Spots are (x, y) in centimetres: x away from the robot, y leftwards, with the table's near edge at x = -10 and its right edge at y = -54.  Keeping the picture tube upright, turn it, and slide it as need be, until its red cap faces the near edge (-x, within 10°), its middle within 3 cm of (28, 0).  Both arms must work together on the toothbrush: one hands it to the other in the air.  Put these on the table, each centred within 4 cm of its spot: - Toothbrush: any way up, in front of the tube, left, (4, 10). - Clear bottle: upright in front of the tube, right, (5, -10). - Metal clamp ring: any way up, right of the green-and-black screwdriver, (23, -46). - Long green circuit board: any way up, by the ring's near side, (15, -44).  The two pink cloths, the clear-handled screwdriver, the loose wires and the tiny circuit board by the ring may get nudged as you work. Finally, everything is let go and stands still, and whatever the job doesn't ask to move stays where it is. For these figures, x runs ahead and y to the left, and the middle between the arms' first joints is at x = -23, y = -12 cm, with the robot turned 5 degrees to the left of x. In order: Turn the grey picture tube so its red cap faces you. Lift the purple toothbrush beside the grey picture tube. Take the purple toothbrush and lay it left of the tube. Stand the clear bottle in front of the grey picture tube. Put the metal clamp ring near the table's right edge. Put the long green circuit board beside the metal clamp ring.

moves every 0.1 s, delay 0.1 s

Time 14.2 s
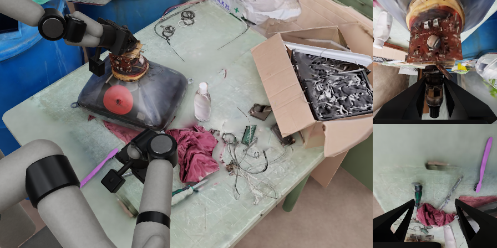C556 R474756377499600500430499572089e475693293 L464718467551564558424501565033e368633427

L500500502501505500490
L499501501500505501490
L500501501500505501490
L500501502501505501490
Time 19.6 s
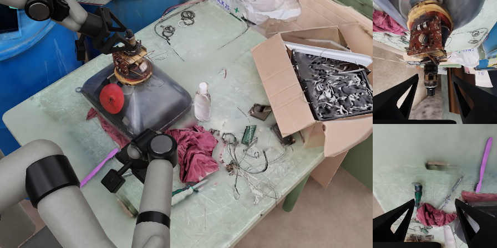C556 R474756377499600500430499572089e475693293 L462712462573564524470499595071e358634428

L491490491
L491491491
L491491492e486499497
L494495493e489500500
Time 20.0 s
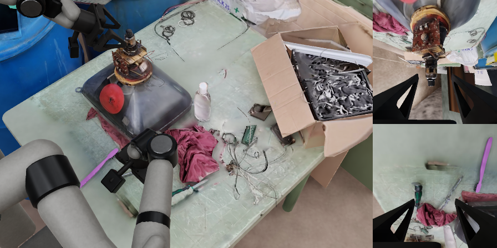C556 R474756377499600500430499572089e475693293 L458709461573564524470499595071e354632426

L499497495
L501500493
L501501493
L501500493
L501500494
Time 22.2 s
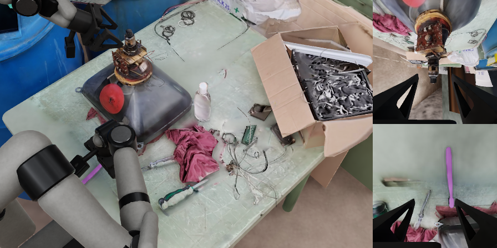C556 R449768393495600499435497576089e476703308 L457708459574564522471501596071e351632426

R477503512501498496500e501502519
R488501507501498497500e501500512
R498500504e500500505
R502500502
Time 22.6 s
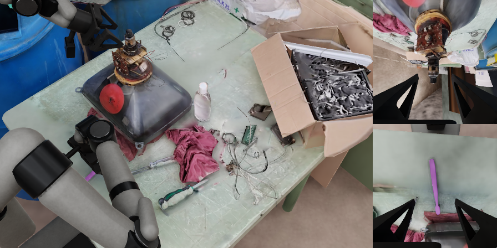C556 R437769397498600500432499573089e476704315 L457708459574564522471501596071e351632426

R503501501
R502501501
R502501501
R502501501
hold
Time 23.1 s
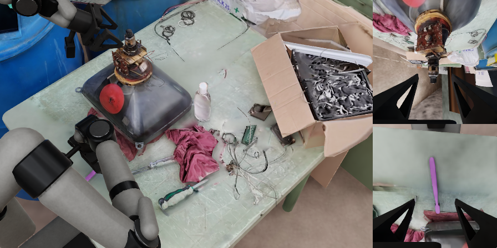C556 R438769397499600500432500573089e476704316 L457708459574564522471501596071e351632426

hold
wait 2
R500505500500499500460
R499510499500498500460
R498513499500496500467e502492507
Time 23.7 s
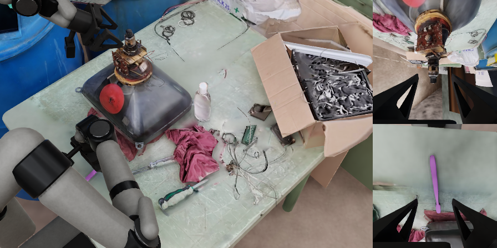C556 R439770397501600500432501573066e476704316 L457708459574564522471501596071e351632426

R494514498500495501487e503490509
R498512501501495500500
R501509505502496500500
R497512500501495501500
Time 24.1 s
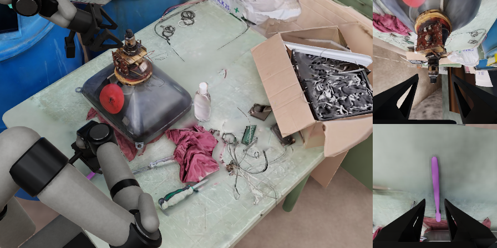C556 R438776397501600499429501570041e476703318 L457708459574564522471501596071e351632426

R496512500500495501500e500499506
R495508499500497501460e501497505
R497502500500498501460
R499500500500500500472
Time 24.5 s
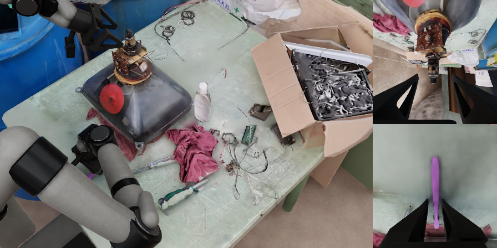C556 R438780397501600499426501567028e476703320 L457708459574564522471501596071e351632426

R498500499500500501492
R498500499
R498500499
R498499500
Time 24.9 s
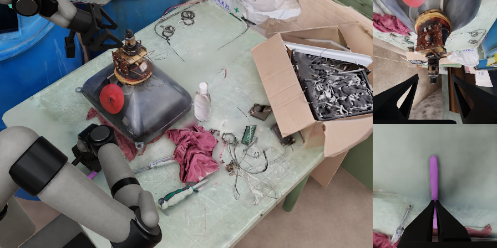C556 R438780397501600500426501567004e476703320 L457708459574564522471501596071e351632426

R499496499
R499492500
R499490500
R499488500
R500489499
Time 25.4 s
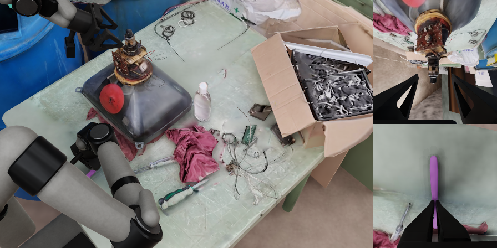C556 R437778397500600500425500566004e477702320 L457708459574564522471501596071e351632426

R500489499e504486502
R500493500e503488503
R501496501
hold
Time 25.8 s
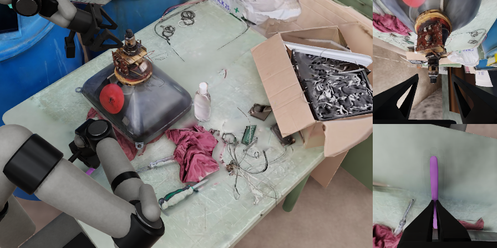C556 R437775397501600500425501566004e478698321 L457708459574564522471501596071e351632426

hold
hold
R497498503502500503496e500502497
R492494511507501509496e498507492
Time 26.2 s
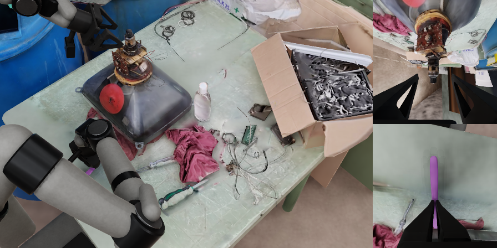C556 R437774397500600500425500566004e478698320 L457708459574564522471501596071e351632426

R489489520513503516496e497513484
R484483523518503522496e494518478
R485479520520503525496e492521473
R489475515520502525496e490520471
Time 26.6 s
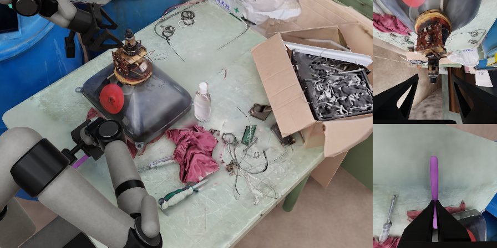C556 R434769406482597519430474567004e477702316 L457708459574564522471501596071e351632426

R493476507519502522496e489517472
R494478501517501519496e489514474
R495484495512499514496e491510479
R495490494507499509496e494506487
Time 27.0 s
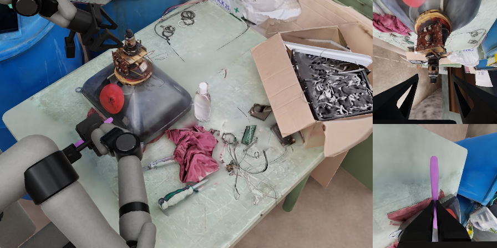C556 R433758412455576547447435554004e473709305 L457708459574564522471501596071e351632426

R496496496503499504496e497502494
R497499497
R499500498
hold
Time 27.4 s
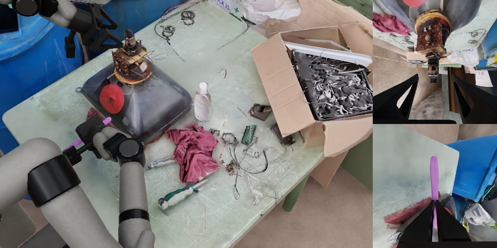C556 R432756411451571551451429551004e471710302 L457708459574564522471501596071e351632426

hold
hold
hold
hold
hold
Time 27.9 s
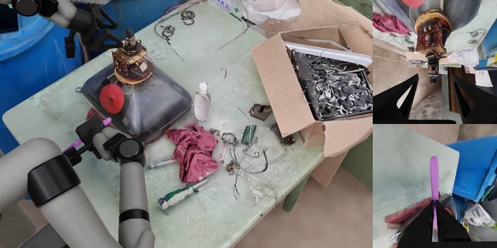C556 R432756411451571550450430551004e471710302 L457708459574564522471501596071e351632426

L487516488492500503500e495502501
L457549455476500511500e483507503
L433569424462501517500e474511504
L440556430465500515500e477511504
L474520468484499506500e489506502
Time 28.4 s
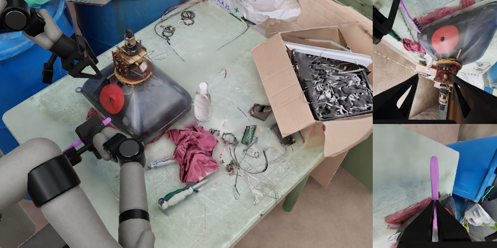C556 R432756411451571550450429550004e471710302 L440726439562578496470528591071e345634427

L497501494
L502497502
L502498502
L502498502
L501498502
L501498502
L501499502
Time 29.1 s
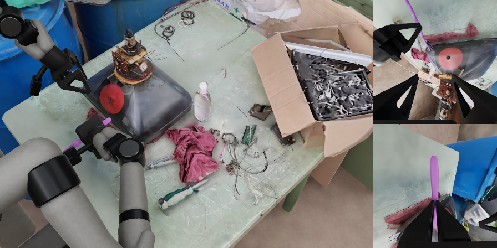C556 R432756411451571550450429550004e471710302 L435729434559580489469535588071e343636428

hold
hold
L488519481489499503500e501507507
L463552439465494510500e502524520
L441569400445490516500e501539529
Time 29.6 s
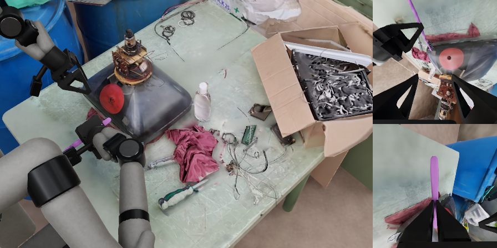C556 R432756411451571550450429550004e471710302 L434732430559579483467543584071e343637429

L443555406451490516500e500537525
L474520453477495507500e500518511
L498500490495499500500
hold
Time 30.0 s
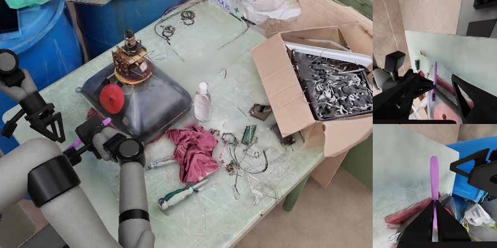C556 R432756411451571550450429550004e471710302 L417750403549571450450570551071e343648436

hold
hold
L502503498499500500474
L504506496499500500474
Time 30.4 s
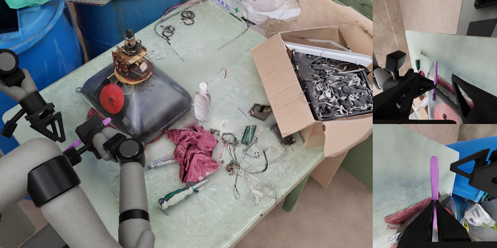C556 R432756411451571550450429550004e471710302 L417749403549571450450570551065e343648437

L506509494500500500485
L504511493e496518509
L504511494e492521510
L500512494
